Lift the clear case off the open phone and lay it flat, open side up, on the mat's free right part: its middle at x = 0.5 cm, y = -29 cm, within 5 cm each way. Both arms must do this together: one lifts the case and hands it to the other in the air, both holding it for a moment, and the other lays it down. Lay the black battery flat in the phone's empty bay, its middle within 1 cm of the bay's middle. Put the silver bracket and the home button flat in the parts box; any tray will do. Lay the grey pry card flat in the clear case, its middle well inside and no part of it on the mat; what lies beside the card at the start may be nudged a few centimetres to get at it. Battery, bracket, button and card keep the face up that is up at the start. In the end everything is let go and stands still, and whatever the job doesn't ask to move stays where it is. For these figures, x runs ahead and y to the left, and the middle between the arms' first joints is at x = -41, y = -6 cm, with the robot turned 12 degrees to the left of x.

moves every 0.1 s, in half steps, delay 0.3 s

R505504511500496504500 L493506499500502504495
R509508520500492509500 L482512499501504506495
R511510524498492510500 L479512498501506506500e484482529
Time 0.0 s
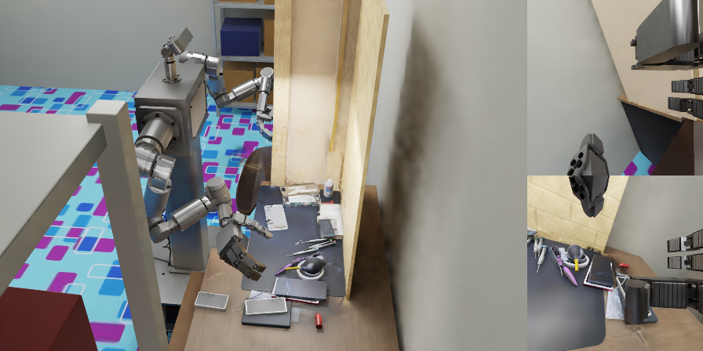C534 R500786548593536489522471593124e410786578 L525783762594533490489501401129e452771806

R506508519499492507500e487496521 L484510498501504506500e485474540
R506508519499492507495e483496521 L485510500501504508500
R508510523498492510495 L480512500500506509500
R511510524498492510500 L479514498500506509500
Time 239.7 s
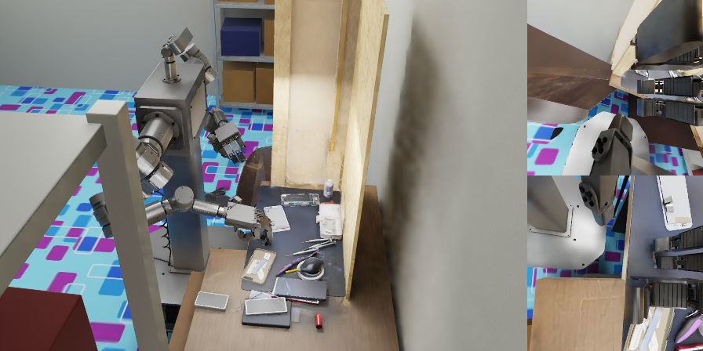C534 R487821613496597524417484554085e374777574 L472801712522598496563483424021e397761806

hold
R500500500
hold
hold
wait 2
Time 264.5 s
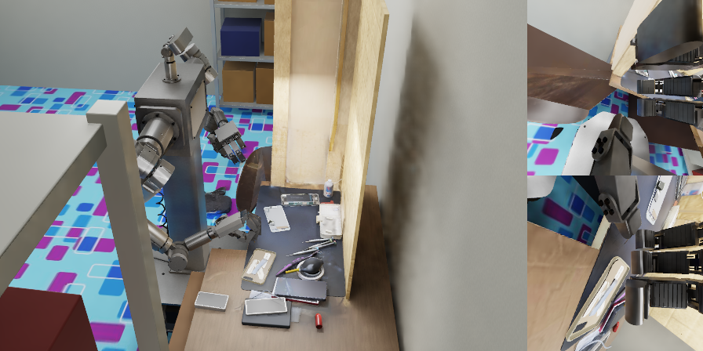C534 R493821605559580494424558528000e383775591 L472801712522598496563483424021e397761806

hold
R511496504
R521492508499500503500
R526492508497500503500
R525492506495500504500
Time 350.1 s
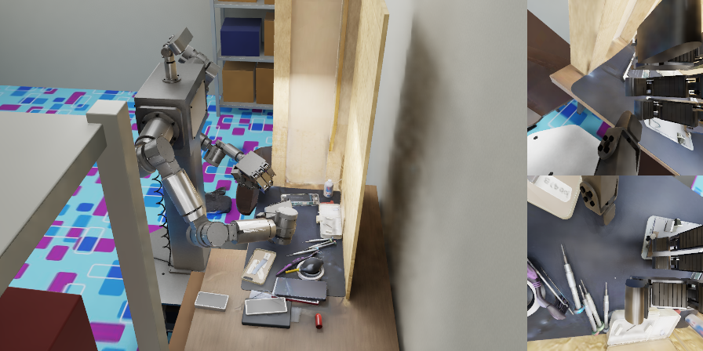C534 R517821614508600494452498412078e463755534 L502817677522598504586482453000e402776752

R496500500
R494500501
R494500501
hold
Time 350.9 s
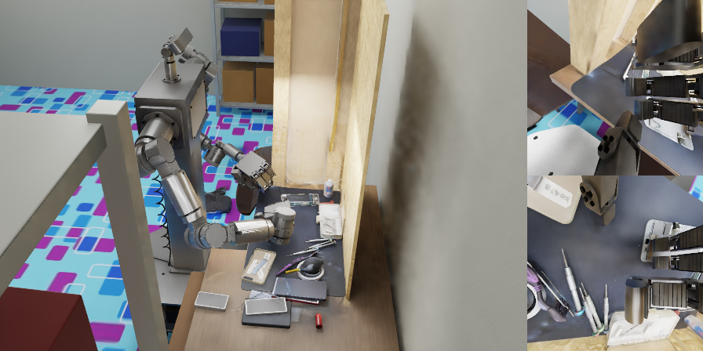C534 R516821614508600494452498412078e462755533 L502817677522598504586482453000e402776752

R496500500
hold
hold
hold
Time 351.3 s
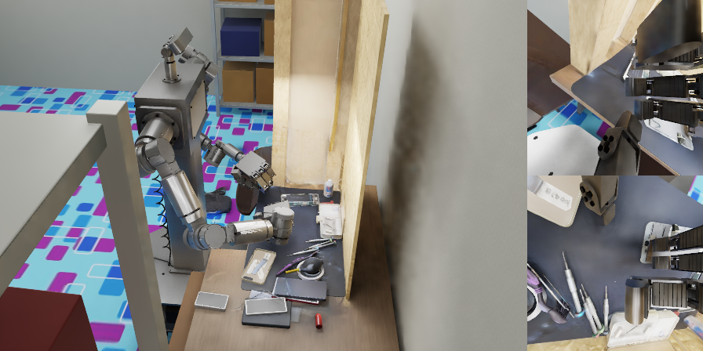C534 R515821613508600494452498412078e461755532 L502817677522598504586482453000e402776752

R497500499
R496500500
R496500500
R496500500
R495500498
R493500499
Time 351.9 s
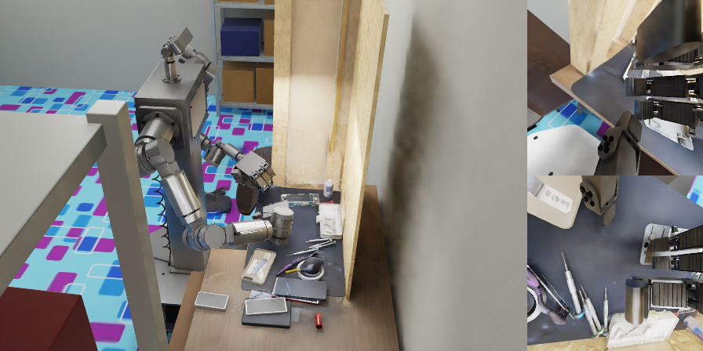C534 R514821614507600494452498412078e461755532 L502817677522598504586482453000e402776752

R496500500
R496500500
R496500500
R496500500e489510500
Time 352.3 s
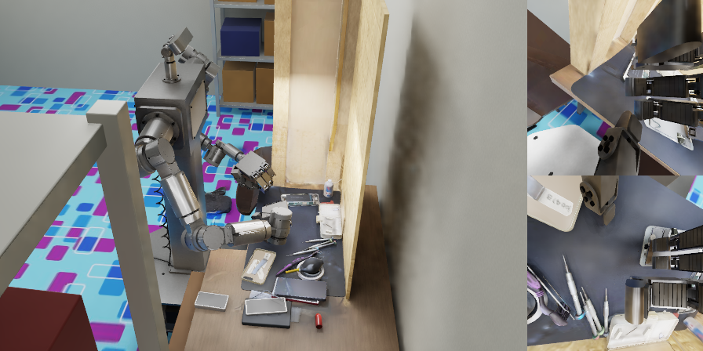C534 R513821613508600494452498412078e460755531 L502817677522598504586482453000e402776752

R495500498e489512500
R493500499
R496500500
R496500500
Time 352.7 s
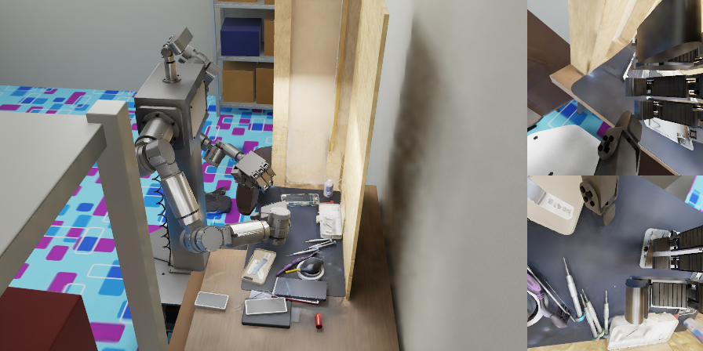C534 R512821613507600494452498412078e459756530 L502817677522598504586482453000e402776752

hold
R497500499
R496500500
R495500498
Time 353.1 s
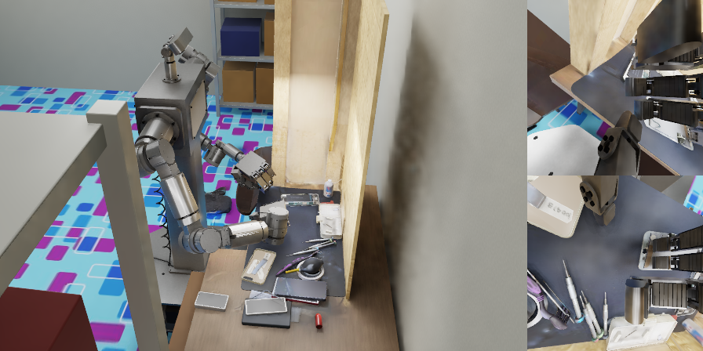C534 R511821613507600494452498412078e458757530 L502817677522598504586482453000e402776752

R495500498
R496500500
R496500500
R496500500
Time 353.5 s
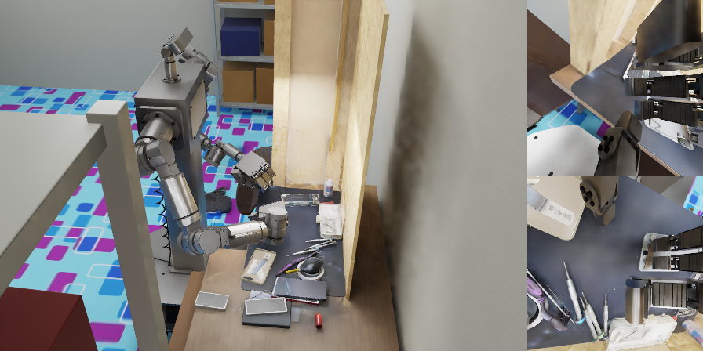C534 R510821613507600494452498412078e457757529 L502817677522598504586482453000e402776752

hold
hold
hold
hold
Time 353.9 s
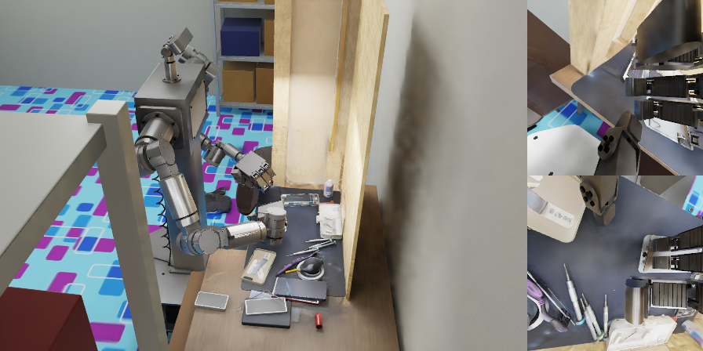C534 R510821613507600494452498412078e456757528 L502817677522598504586482453000e402776752

R497500499
R496500500499500498500
R496500500498500496500
R496500500
R496500500499500498500
R496498500498500496500
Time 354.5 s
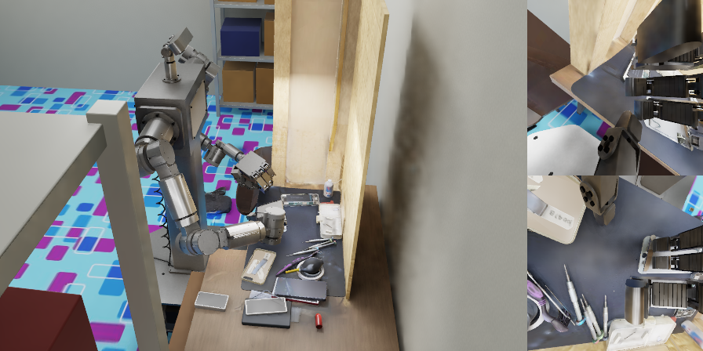C534 R509821613508599494452498412078e456757528 L502817677522598504586482453000e402776752

R496500500
R496500500497500497500
R496498500
Re487512501
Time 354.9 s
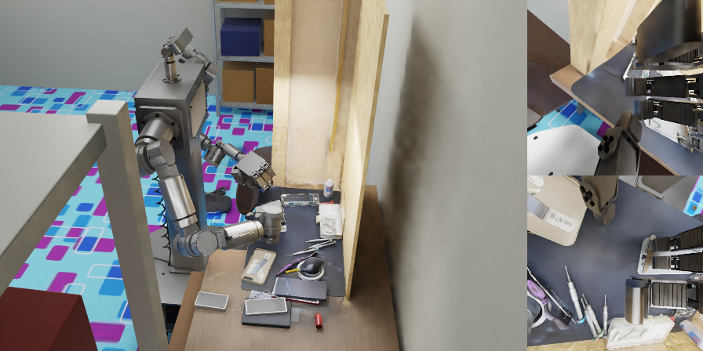C534 R508820613510599493452498412078e455757526 L502817677522598504586482453000e402776752

R497500499499500498500e486514502
R496500500498498496500
R496500500498500496500
R496500500
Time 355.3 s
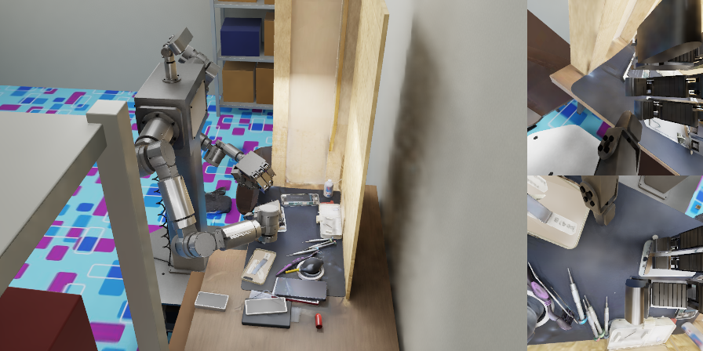C534 R507821613511599491452497412079e453758526 L502817677522598504586482453000e402776752

R496500500499500498500
R496498500498500496500
R496498500
R496500500498500496500e489508500
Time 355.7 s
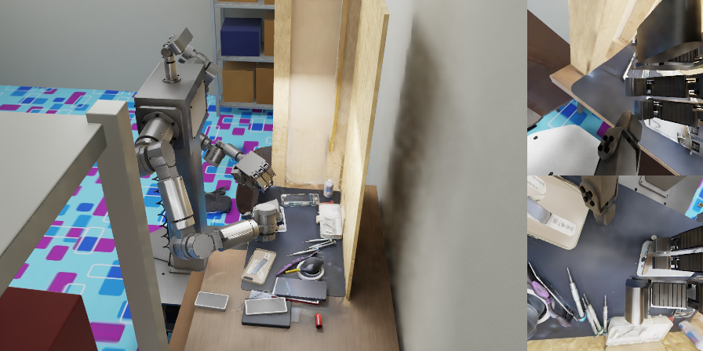C534 R506820613513599490452498412079e452758525 L502817677522598504586482453000e402776752

R496500500e487510501
R494502501
R496500500498498496500
R496500500
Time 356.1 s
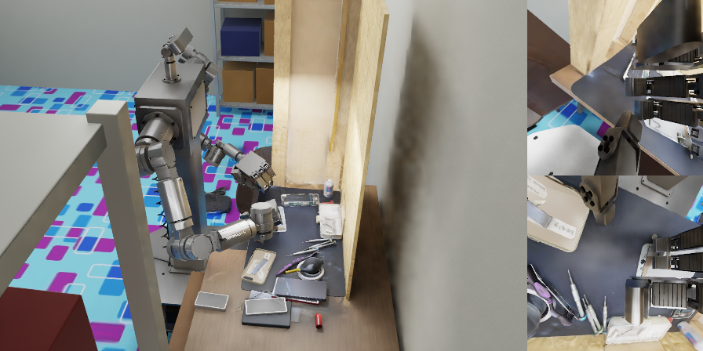C534 R505821613515598489452498412079e451759524 L502817677522598504586482453000e402776752

R497498499498500496500
R496500500
hold
hold
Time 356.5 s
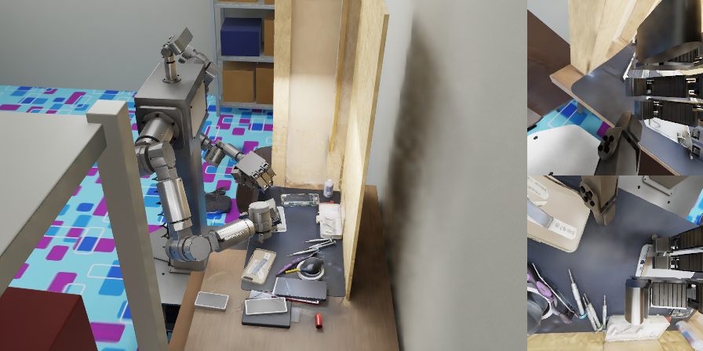C534 R505820613518598488453498412079e450759524 L502817677522598504586482453000e402776752

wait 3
R500502500
R498502501
R496502500500502500500
R496502500
R496502500
R496500500499502503500e488512503
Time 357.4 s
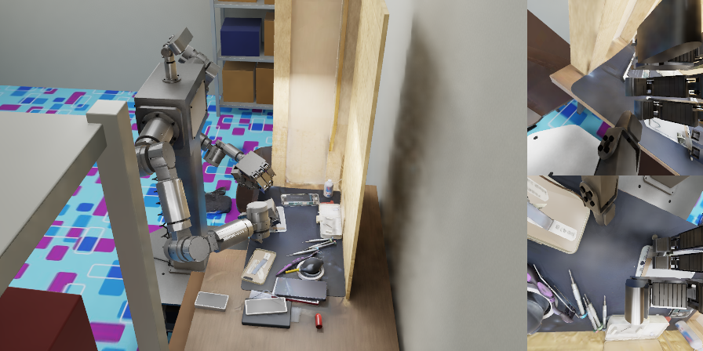C534 R504820613518598488452498412079e449759523 L502817677522598504586482453000e402776752

R496500500e486514504
R496502500500502500500
R496502500
R494502501500504500500
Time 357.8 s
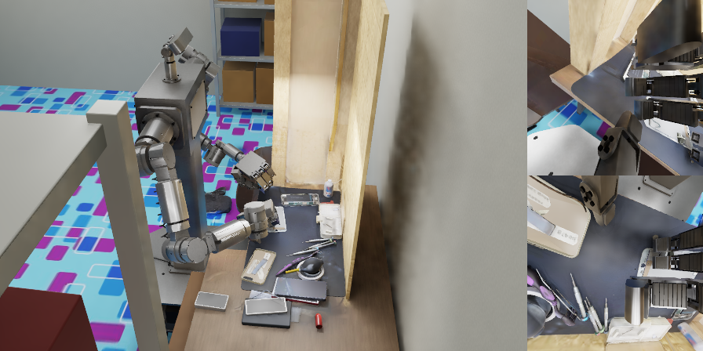C534 R503821613517598487451497413079e447760523 L502817677522598504586482453000e402776752

R494502501
R496502500501502502500
R497500499
R496500500501502502500
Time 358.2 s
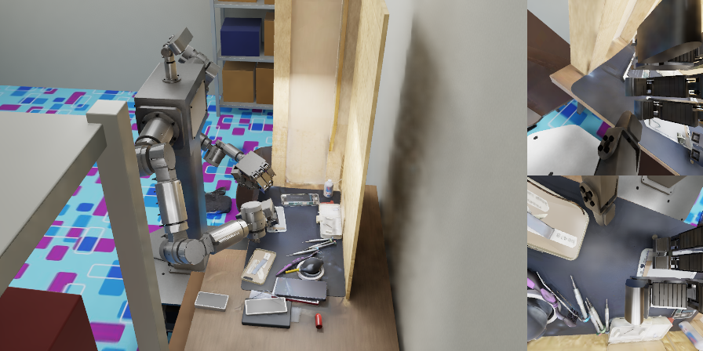C534 R502821613517598487449497414079e446761522 L502817677522598504586482453000e402776752

R496502500501504502500
R496502500
R496502500500504500500
R494500501e485510500
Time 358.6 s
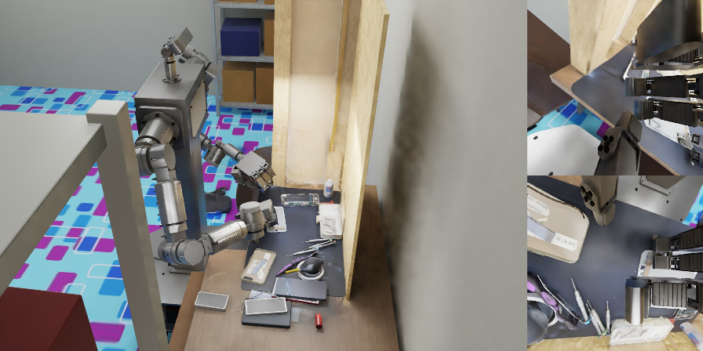C534 R501821613516598487448497415079e445761522 L502817677522598504586482453000e402776752

R493502499501502502500e486510502
R496502500
R496500500501504502500
R496500500
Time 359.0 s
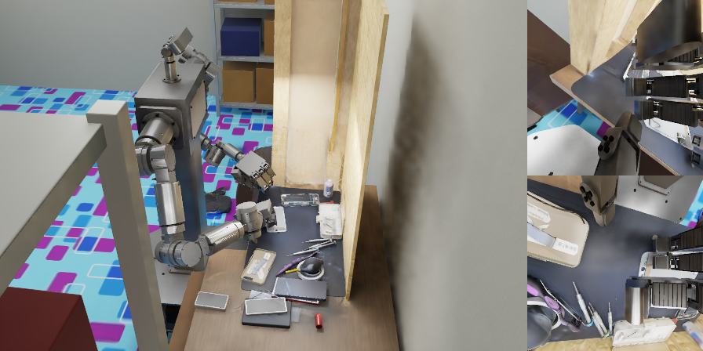C534 R500821613515598487446497416079e443762521 L502817677522598504586482453000e402776752

R496502500502502499500
R496502500503504501500
R496502500
R494502501499502503500
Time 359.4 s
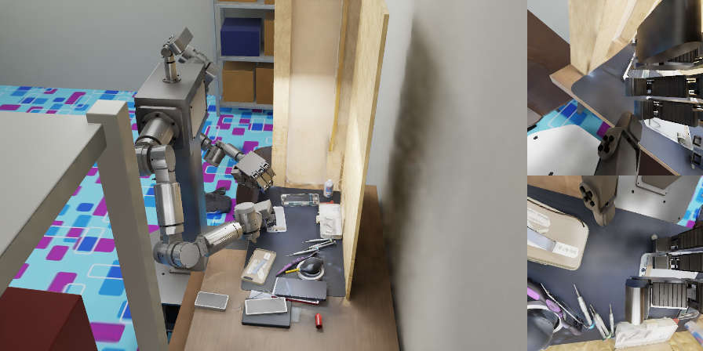C534 R499821613513598488444497417079e442762521 L502817677522598504586482453000e402776752

R494500501501504502500
R496500500
R496502500501502502500
R496502500
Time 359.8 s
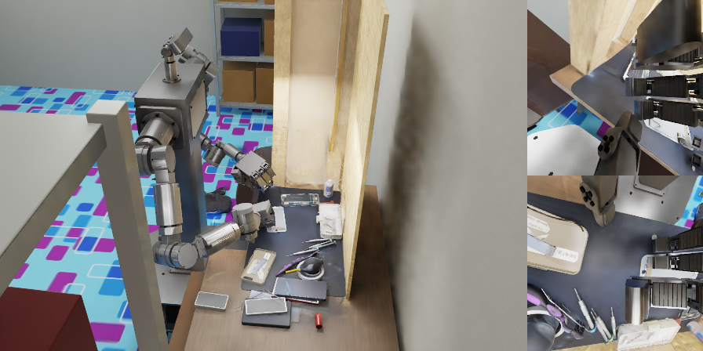C534 R498821613512599488442497419079e440763520 L502817677522598504586482453000e402776752

R496500500500504500500
R496500500
R495502498501502502500
R494502501501504502500e487508501
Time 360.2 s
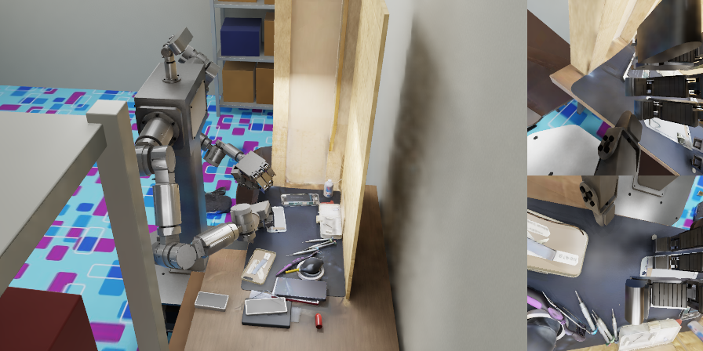C534 R497821613511599489440498420079e439763520 L502817677522598504586482453000e402776752

R494502501e486508502
hold
hold
hold
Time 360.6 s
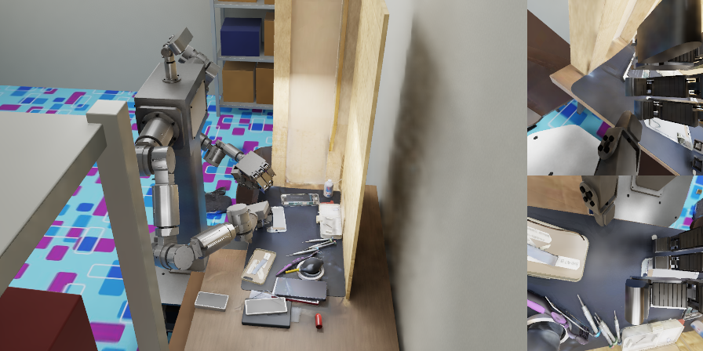C534 R496821613510599489439497421079e437763519 L502817677522598504586482453000e402776752

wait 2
R497500499501504502500
R496500500501508502500
R497500499500508500500
R496500500500508500500
R496500500500508500500
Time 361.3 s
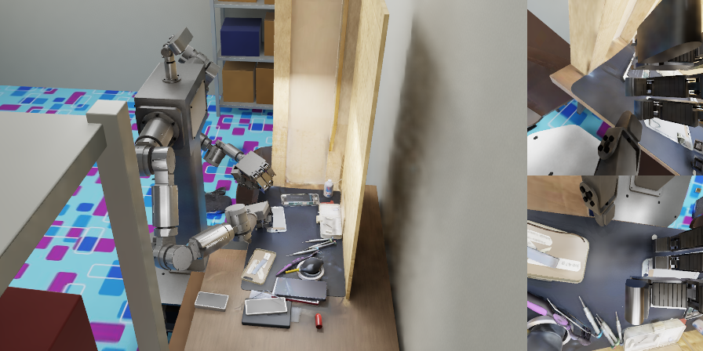C534 R496821613509599489437497423079e436763519 L502817677522598504586482453000e402776752

R498500501500506500500
R496500502500506500500e483510501
R496500500503508501500e477512502
R496500502502508499500
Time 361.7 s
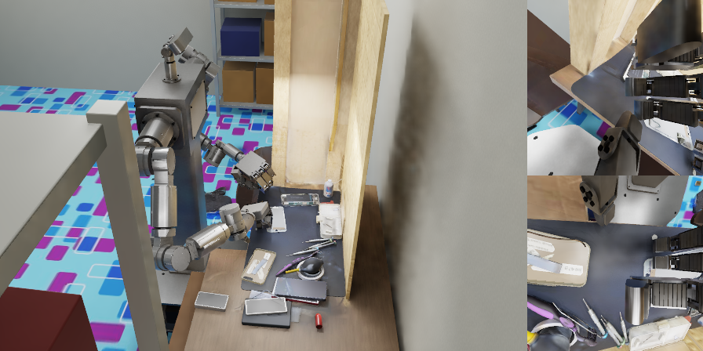C534 R495821613508599488432497426079e435763517 L502817677522598504586482453000e402776752

R494500501501510502500
R496500500500510500500
R496500500500508500500e476514504
Re468524512
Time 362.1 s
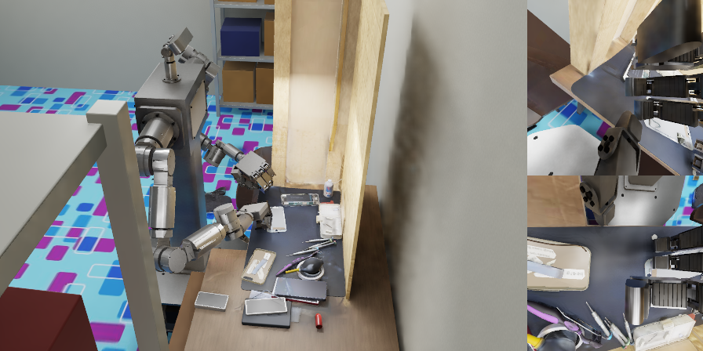C534 R494821613507599489428497430078e432764517 L502817677522598504586482453000e402776752

R495502502500504500500
R495500502502508499500
R496498502501508497500
R495498502500508500500e459528521
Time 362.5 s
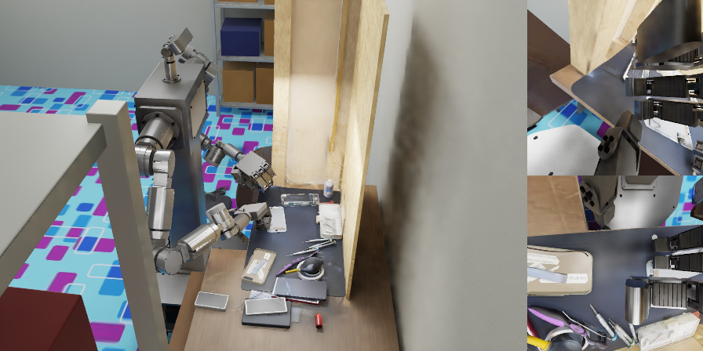C534 R493821613506599488425497434079e428765517 L502817677522598504586482453000e402776752

R496500502500508500500e455530527
R495500502503510501500
R495500502503508501500
R495500502500506500500
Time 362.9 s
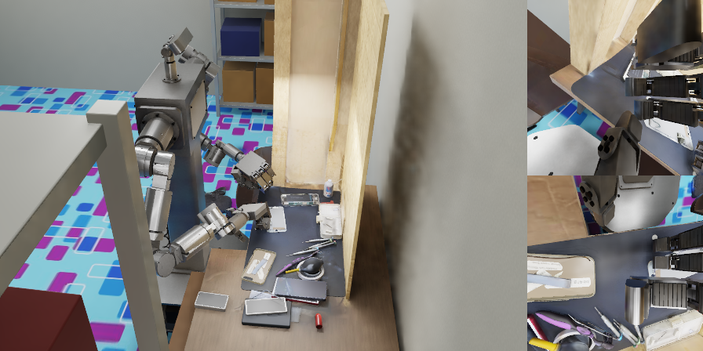C534 R492822613506599488421497438079e422769520 L502817677522598504586482453000e402776752

R495498502500508500500
R495498502502508499500
R495498504502508499500
R493500503503508501500
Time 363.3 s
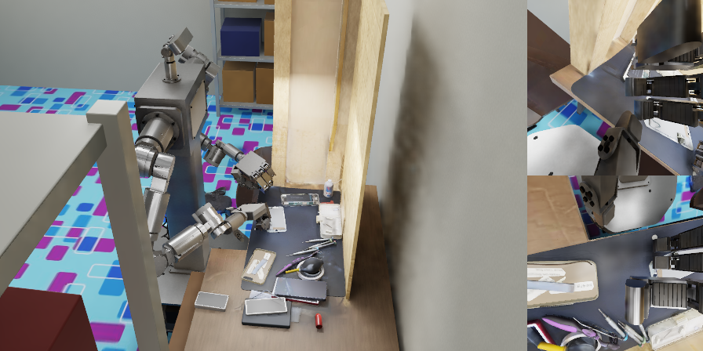C534 R491822614505599488418497443079e415773525 L502817677522598504586482453000e402776752

R495500502503508501500
R496498502501508502500
R495498502500508500500
R495498504502508499500
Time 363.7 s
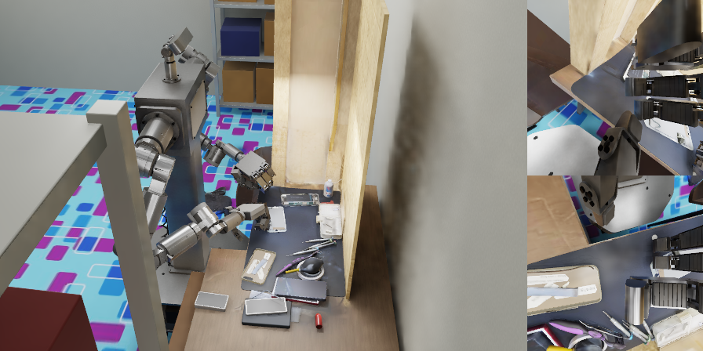C534 R490822614504599489415498448079e408777530 L502817677522598504586482453000e402776752

R495498504503508501500
R495498502503508501500
R495498502501508502500
R495498502501508502500
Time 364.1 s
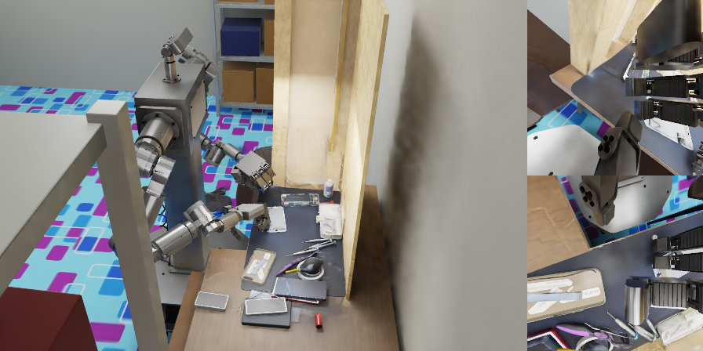C534 R490822614503599489412497453079e402779535 L502817677522598504586482453000e402776752

R497498503502506499500
R495498504502506499500
R495498502502508499500
R495498502503510501500
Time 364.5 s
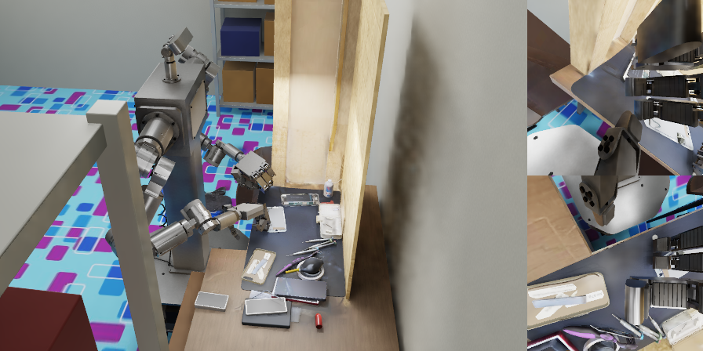C534 R489822614502599489409497458079e397781541 L502817677522598504586482453000e402776752

R495498504501510502500
R495498504500508500500
R496498502502508499500e481500517
hold
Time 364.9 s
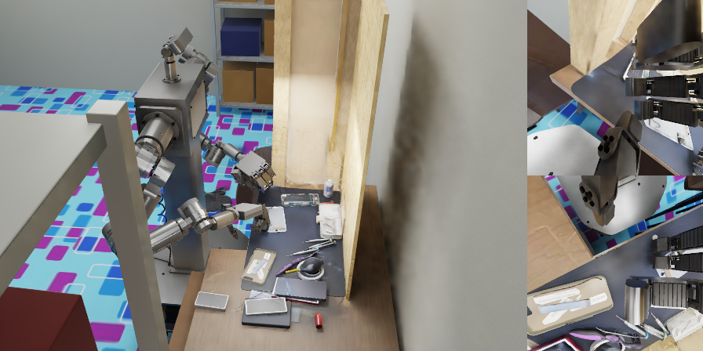C534 R488822615501599489407497463079e392781546 L502817677522598504586482453000e402776752

hold
hold
hold
R498498501
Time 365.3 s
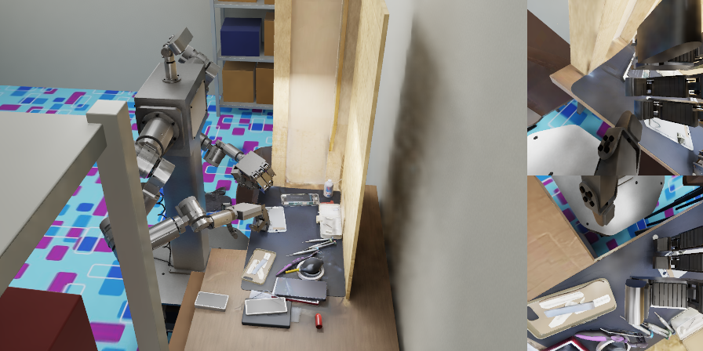C534 R487822615500599490406497467079e389781551 L502817677522598504586482453000e402776752

R496500502
R496500502
R494500501
R496500500
R496500502
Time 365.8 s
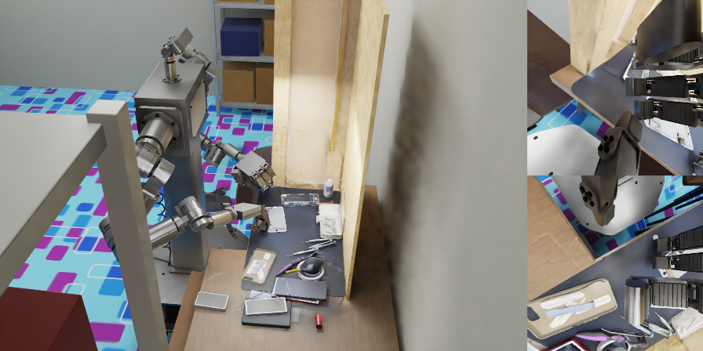C534 R487822615501599490405497468079e388781551 L502817677522598504586482453000e402776752

R494500501
R494500501
R495500502
hold
